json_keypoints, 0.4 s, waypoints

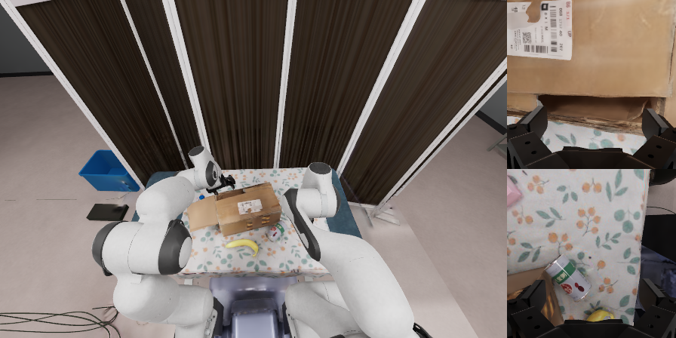R 323 -245 314, -1 0 -100, -100 -2 1, 85. L 520 131 247, 5 -24 -97, -22 94 -25, 85. Camera -105 -25 1141, 66 0 -76, -2 -100 -2
{"right": {"points": [324.8, -244.8, 433.5, 375.6, -244.2, 312.8, 270.7, -246.3, 314.2]}, "left": {"points": [514.0, 160.3, 363.3, 508.4, 180.5, 234.0, 531.4, 81.5, 260.2]}}

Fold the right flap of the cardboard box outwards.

{"left": {"points": [551.4, 92.2, 338.2, 555.3, 72.5, 208.8, 575.7, -13.7, 265.0]}}
